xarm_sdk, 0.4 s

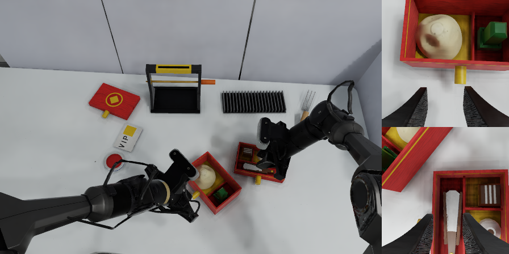R 353 -208 70, -6 47 -88, 98 -15 -14, 28. L 257 -7 78, 35 -35 -87, -72 -70 0, 33. Camera 11 -37 827, 50 2 -87, 5 -100 0
right.set_servo_cartesian([352.9, -208.4, 69.5, -170.7, -27.0, 76.9])
right.set_gripper_position(239)
left.set_servo_cartesian([257.3, -6.6, 77.9, -179.8, -29.7, -46.0])
left.set_gripper_position(283)

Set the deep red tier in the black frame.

right.set_servo_cartesian([352.9, -208.3, 69.6, -170.7, -26.9, 77.0])
right.set_gripper_position(230)
left.set_servo_cartesian([248.1, -20.5, 73.6, -179.8, -29.2, -48.1])
left.set_gripper_position(289)
